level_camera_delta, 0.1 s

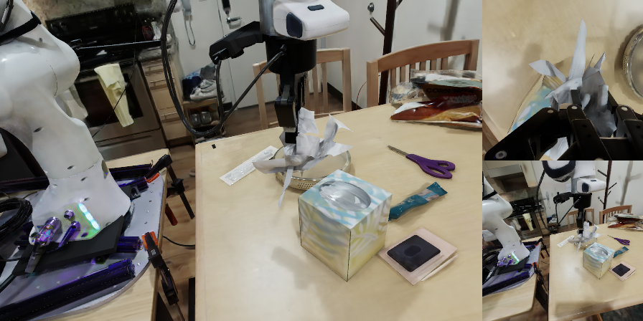R 52 249 464, -4 100 3, 34 -1 94, 27. Camera 478, -9 53 84, 99 17 0

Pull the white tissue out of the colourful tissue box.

R479525520497502496473
